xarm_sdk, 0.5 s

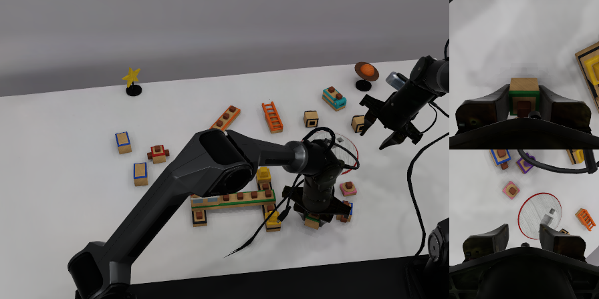R 334 -270 155, 20 26 -94, 60 73 33, 44. L 219 -123 37, 14 -9 -99, 51 86 -1, 31. Camera -489 151 1047, 68 -7 -73, -11 -99 0
right.set_servo_cartesian([333.7, -270.4, 155.3, 160.7, -0.3, 140.8])
right.set_gripper_position(374)
left.set_servo_cartesian([218.8, -122.8, 37.2, -179.7, 9.5, 149.7])
left.set_gripper_position(265)

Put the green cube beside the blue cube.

right.set_servo_cartesian([333.6, -270.3, 155.2, 160.8, -0.4, 140.8])
right.set_gripper_position(376)
left.set_servo_cartesian([217.7, -126.9, 22.7, -179.9, 10.2, 150.0])
left.set_gripper_position(0)
